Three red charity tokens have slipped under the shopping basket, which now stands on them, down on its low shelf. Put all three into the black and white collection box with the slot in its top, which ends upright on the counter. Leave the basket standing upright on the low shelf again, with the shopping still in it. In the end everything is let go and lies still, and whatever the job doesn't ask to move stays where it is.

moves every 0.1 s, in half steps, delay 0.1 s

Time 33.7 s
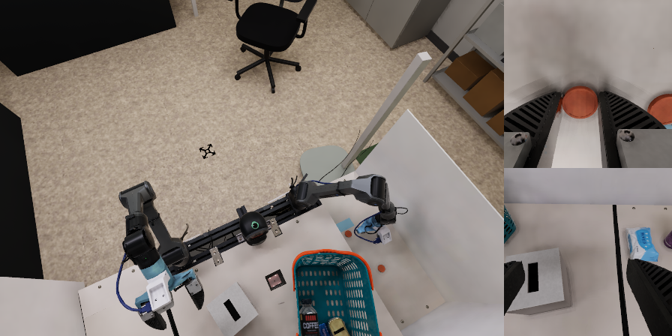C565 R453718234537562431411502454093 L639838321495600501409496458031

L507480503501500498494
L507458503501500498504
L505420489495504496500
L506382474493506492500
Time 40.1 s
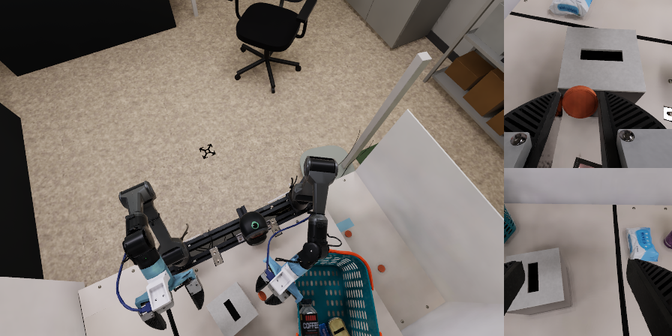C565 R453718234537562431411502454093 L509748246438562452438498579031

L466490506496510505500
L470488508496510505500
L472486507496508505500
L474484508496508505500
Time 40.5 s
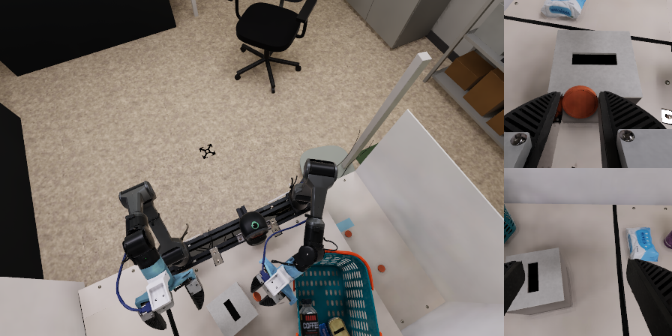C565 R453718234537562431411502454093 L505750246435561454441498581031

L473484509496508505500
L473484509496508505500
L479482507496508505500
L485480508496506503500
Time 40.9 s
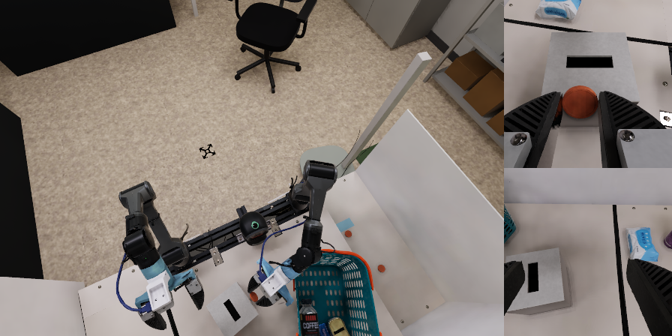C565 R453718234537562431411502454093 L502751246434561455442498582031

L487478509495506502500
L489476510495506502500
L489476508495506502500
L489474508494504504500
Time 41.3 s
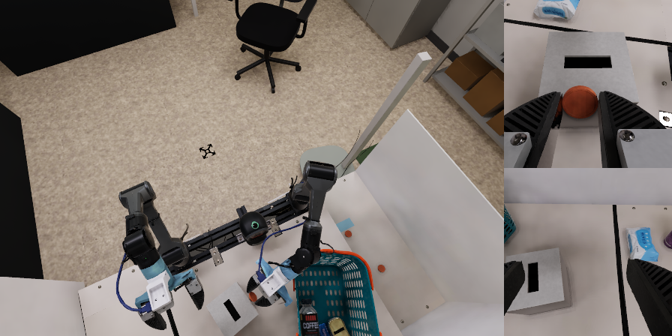C565 R453718234537562431411502454093 L502751246434561456443498582031

L492476507495504502500
L492478507496504503500
L496484505
L498492504
hold
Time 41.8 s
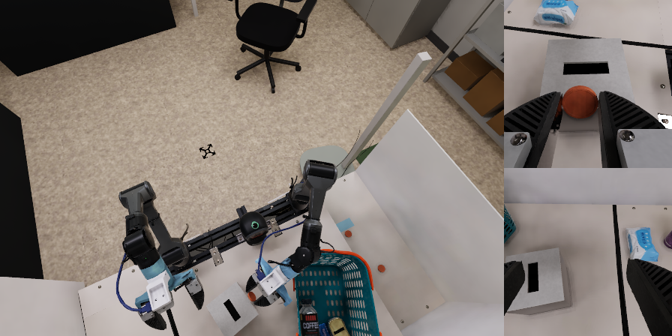C565 R453718234537562431411502454093 L501749246433559455444499583031

hold
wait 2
L487506489496500505500
L471512482494502508500
L450522469490504515500
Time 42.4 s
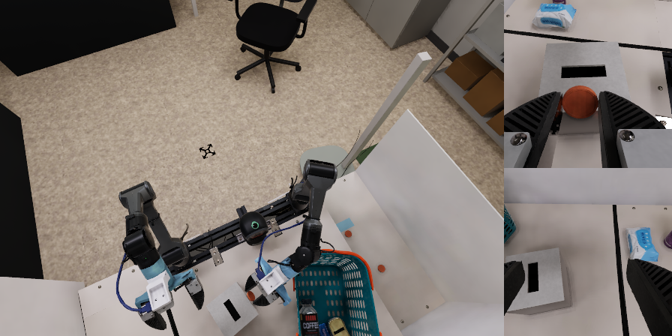C565 R453718234537562431411502454093 L499748246431557455445499584031

L440534462492506516500
L447538463493504514500
L455536469495502511500
L463530475495502506500
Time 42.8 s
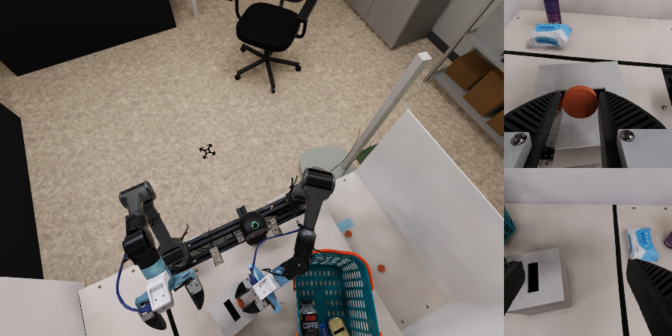C565 R453718234537562431411502454093 L491750241425548454448499585031

L469530481497502505500
L475528483
L482520487
L486518489
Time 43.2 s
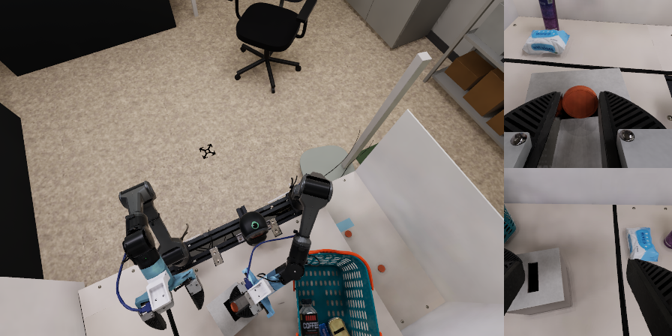C565 R453718234537562431411502454093 L486754238423544454449500586031

L487518489
L486520491
L486520491
L486522491
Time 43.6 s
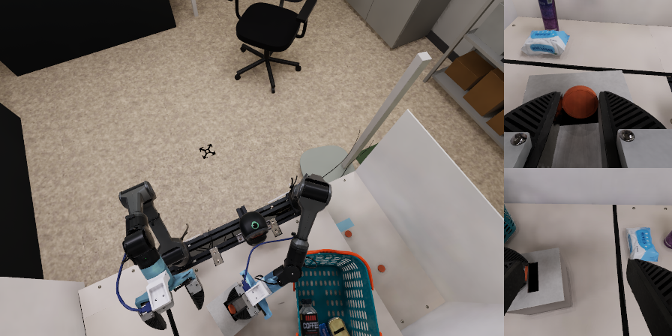C565 R453718234537562431411502454093 L484755236423544454449499586031

L490518493
L494514495
L495512497
L496510498
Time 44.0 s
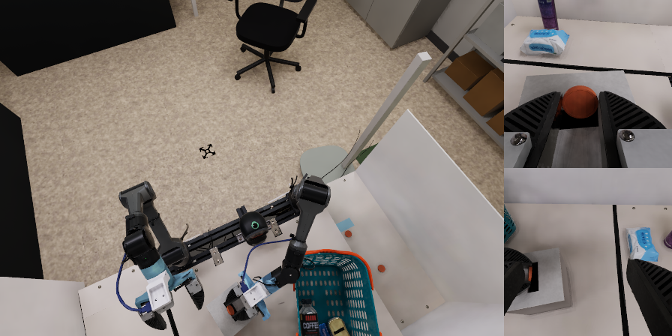C565 R453718234537562431411502454093 L483757236423544454449499586031

L496512498
L496512498
L498510499
L500504500
L500502500
hold
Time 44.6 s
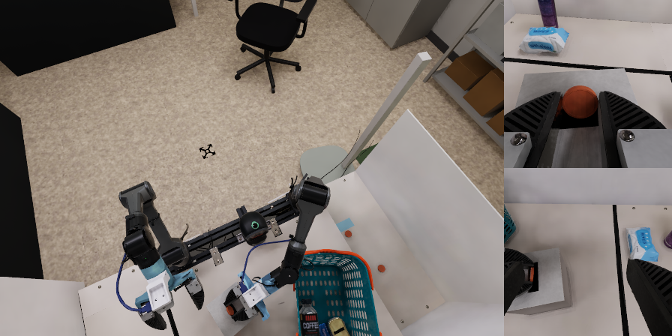C565 R453718234537562431411502454093 L483758235423544454449499586031

hold
L500500500500500500517
L500500500500500500517
L500500500500500500511
hold
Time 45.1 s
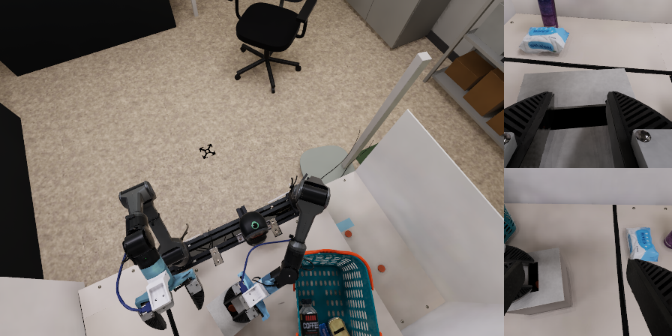C565 R453718234537562431411502454093 L483758235423544454449499586047

hold
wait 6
L515486510
L531472519
L549460532502494501500
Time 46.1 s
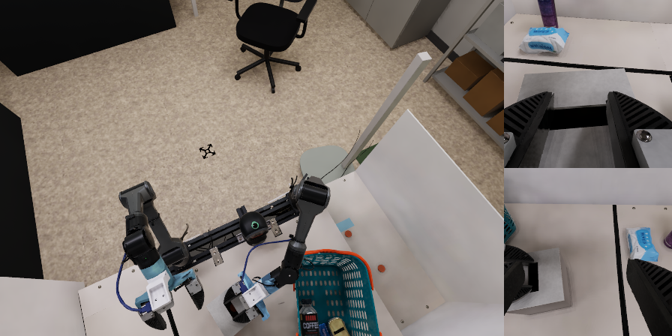C565 R453718234537562431411502454093 L483757236423544454449499586047

L562456546506488501500
L565458549511486501500
L566464552513482500500
L568468553513480500500
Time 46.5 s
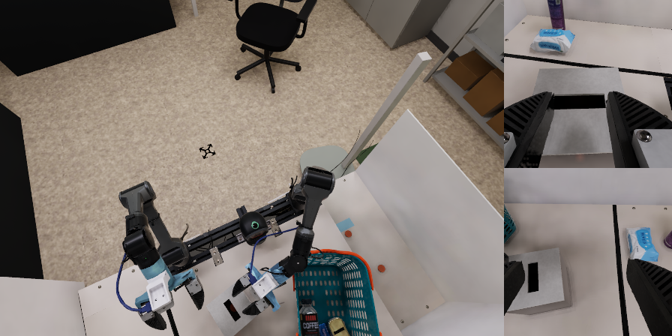C565 R453718234537562431411502454093 L492749242426545450443497582047

L571470554513478500500
L554482535510484498500
L556484536512482499500
L561486543512480499500
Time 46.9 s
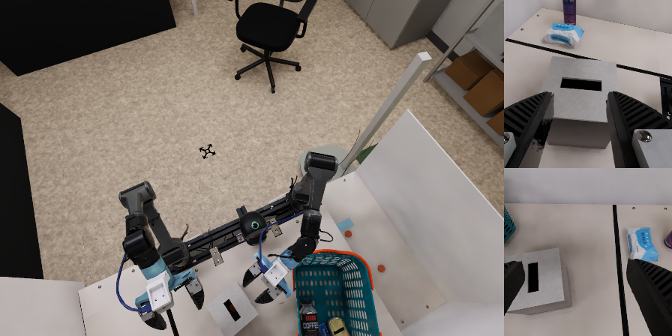C565 R453718234537562431411502454093 L501743249431547446436493576047

L570482554513476502500
L552488540509482500500
L553490543511482501512
L560492547511478501512
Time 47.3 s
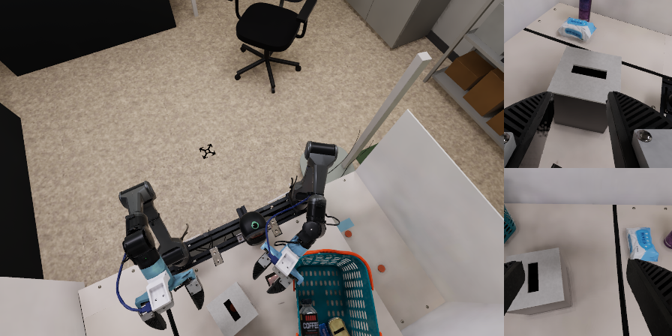C565 R453718234537562431411502454093 L510739255437549440428490568050

L571490556513474500507
L551496542511480501500
L553498543511478501500
L561498549511474501500
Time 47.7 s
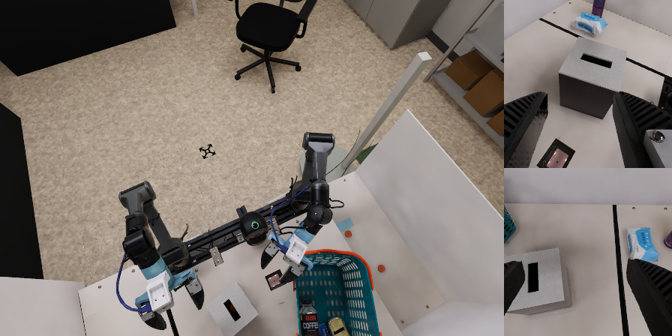C565 R453718234537562431411502454093 L518736263443551436421486559059

L571494556512468499500
L572496562512466499500
L574500562513464500500
L566506556513466500500
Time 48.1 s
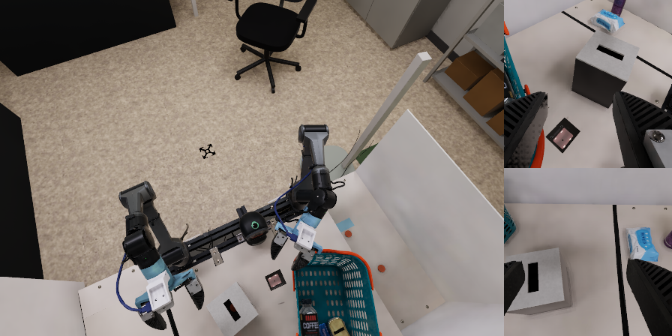C565 R453718234537562431411502454093 L528733272453554430412484545059

L566510556513464500500
L570512558513460500500
L558514546512466499500
L560520547513462500500
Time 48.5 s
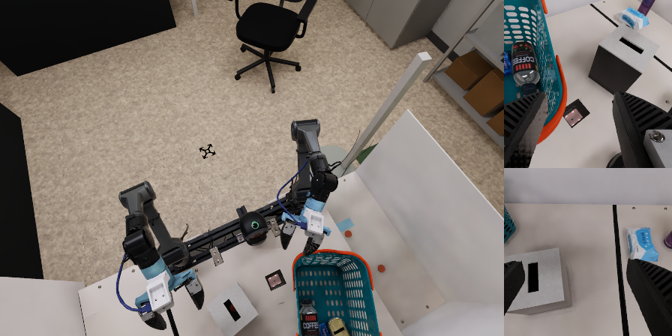C565 R453718234537562431411502454093 L538732281467557425406481527059

L569522551513458500500
L553520537511468501500
L555526538511466501500
L561532540513460500500
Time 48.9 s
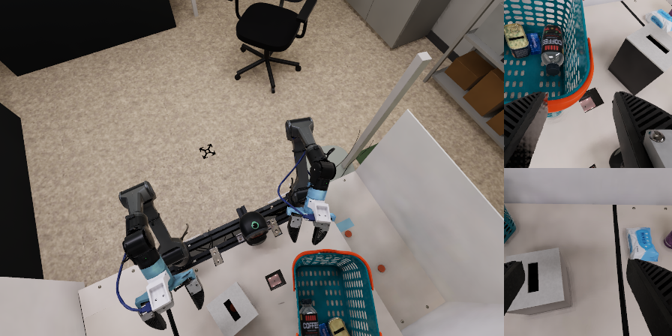C565 R453718234537562431411502454093 L547734288481561423402480508059

L570542543515452501500
L575550543517450502500
L577556537520450501500
L577558535521450501500
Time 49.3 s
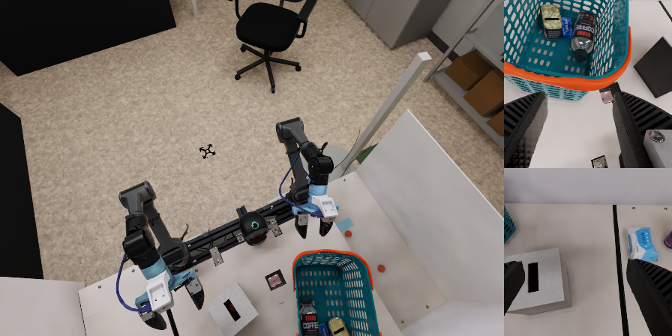C565 R453718234537562431411502454093 L557740294497567426403479485059

L577562533522452504500
L576564530522452504500
L556546522516466503500
L558548519515468505500
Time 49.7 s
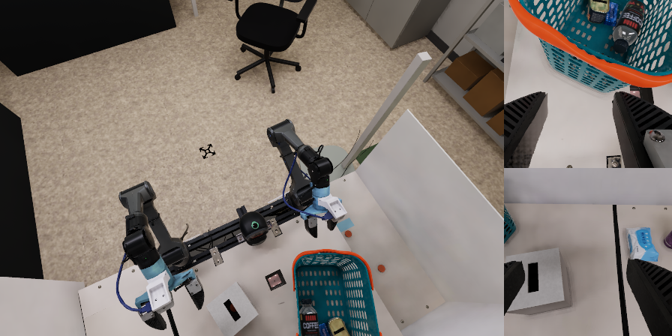C565 R453718234537562431411502454093 L567748299513574434411480459059

L565554518517464506500
L553548514515474505500
L552548512514474507500
L565550513517470506500
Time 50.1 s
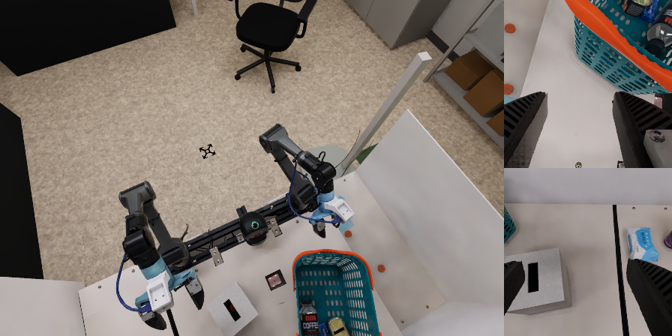C565 R453718234537562431411502454093 L576756301520581444420481443059

L557542512513472506500
L562546514514470507500
L569552518516466508500
L563550517514470507500
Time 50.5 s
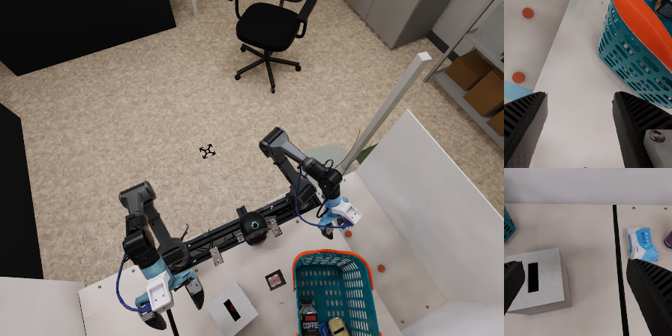C565 R453718234537562431411502454093 L584763303523586453430481431059

L566552521514470507500
L567556521515468510500
L563554521514470509500
L562558523514470509500
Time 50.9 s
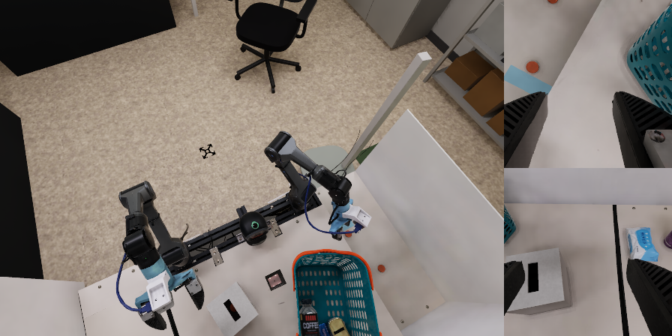C565 R453718234537562431411502454093 L593771305523590464443483420059

L563564526514470511500
L561562525514472511500
L559566526514472511500
L559568526513470511500
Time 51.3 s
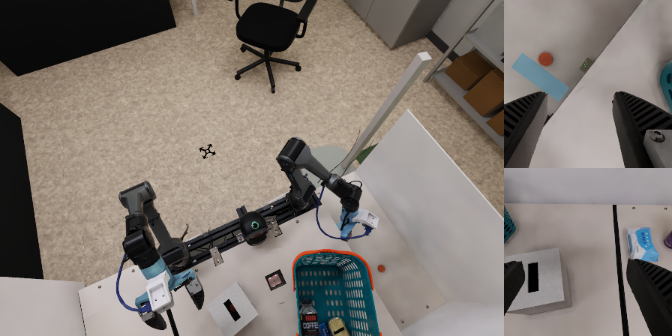C565 R453718234537562431411502454093 L602781307519595475457485411059

L559566524511470510500
L558568523511472510500
L554570522511472510500
L552574521512472512500
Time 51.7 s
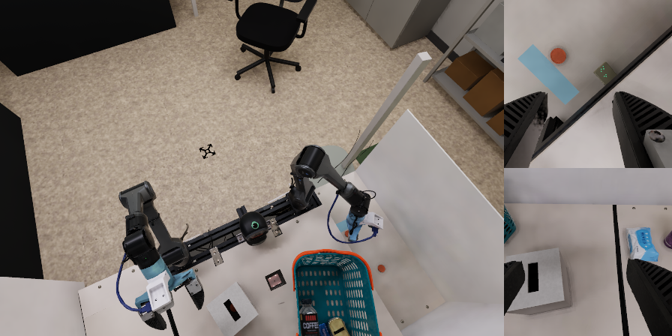C565 R453718234537562431411502454093 L610793310514598483472488405059

L547578518510472511500
L543580516510474511500
L539582516510474511500
L529556514508482506500
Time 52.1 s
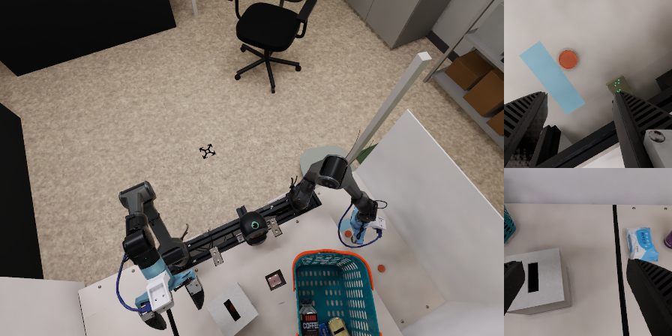C565 R453718234537562431411502454093 L616807312507599491487492401059

L523554513506484505500
L521554512506484505500
L519558511507484508500
L517550510506484505500
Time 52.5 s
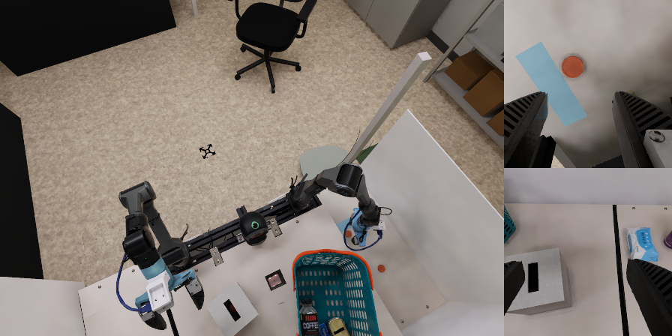C565 R453718234537562431411502454093 L618816313502600495497495400059

L514538511505488504500
L513532511505490503500
L509526509504492502500
L507524508504492502500
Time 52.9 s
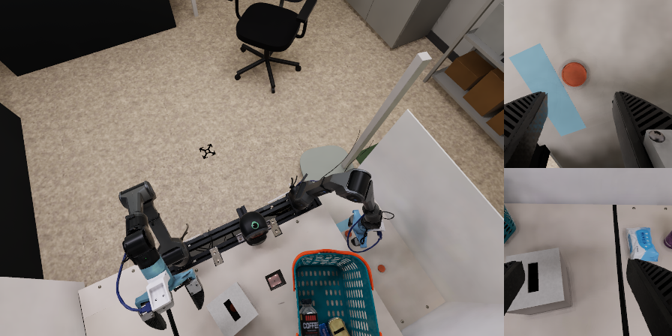C565 R453718234537562431411502454093 L620823314498600497504497400059

L507520508504494502500
L507520508504494502500
L506518510
L505518509502496501500
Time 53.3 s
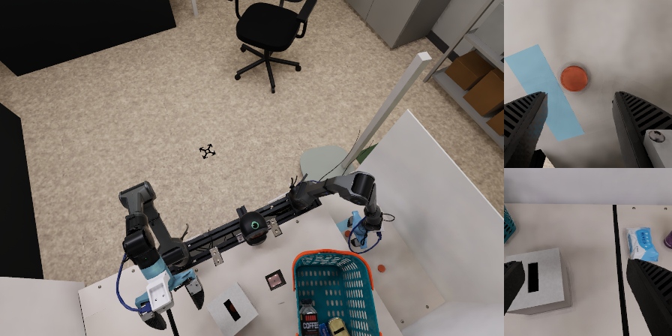C565 R453718234537562431411502454093 L620826314496600498507499400059

L505512509
L505506509
L505502507
L505502507
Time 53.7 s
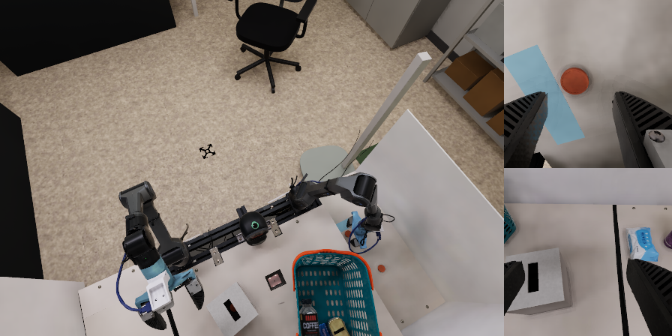C565 R453718234537562431411502454093 L620828314496600499508499400059

L505502507
L505502509
L504502506
L502502505
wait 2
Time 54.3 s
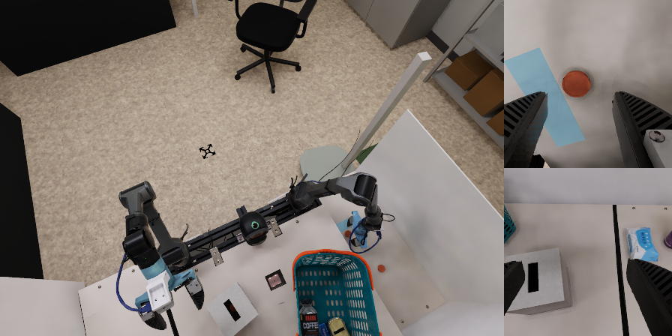C565 R453718234537562431411502454093 L621828315496600499509499400059

hold
hold
hold
L499514502
L499528502
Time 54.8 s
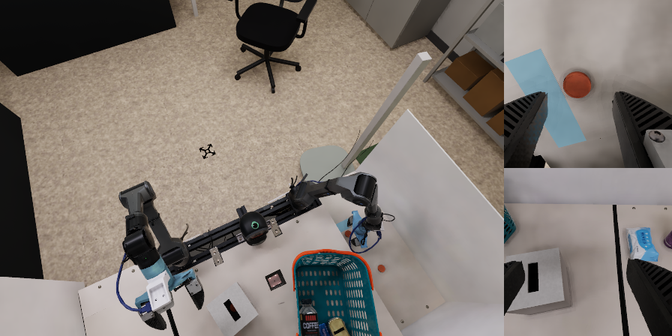C565 R453718234537562431411502454093 L621828315496600499508499400059

L499526502
L500524500
L500522500
L498522499
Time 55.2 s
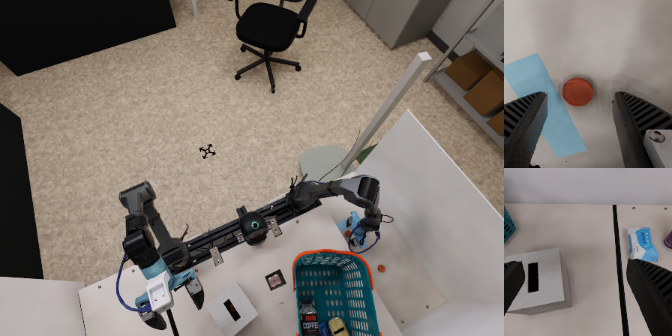C565 R453718234537562431411502454093 L621833315496600499509500400059

L498520499
L499516497
L499514497
L499516497
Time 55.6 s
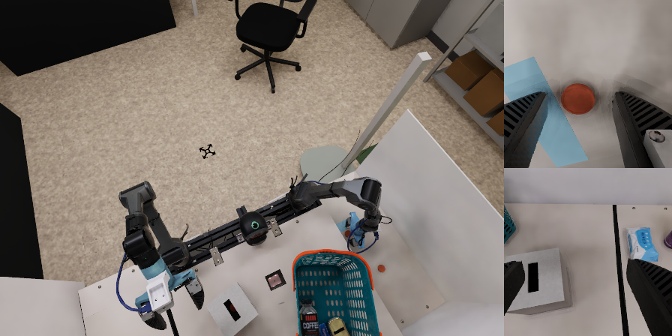C565 R453718234537562431411502454093 L621836316496600500508500400059

L499516497
L499510497
L502504496
L502504496
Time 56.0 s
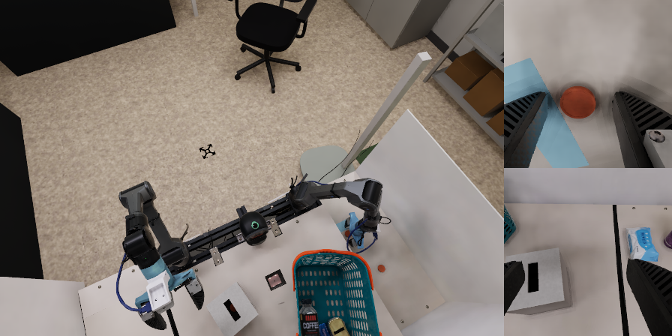C565 R453718234537562431411502454093 L621838316496600500508500400059

L502504496
L502504496
L502504496
L502504496
L502504496
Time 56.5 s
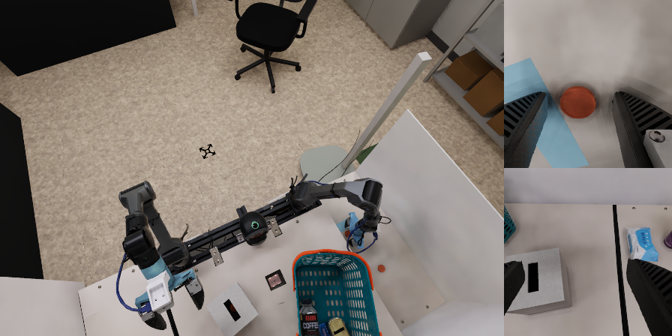C565 R453718234537562431411502454093 L621838316496600499508500400059

L501504498
L501504498
L501504498
L501504498
L501504498
L501504498501500498494
L501504498501500498494
L501504498501500498488
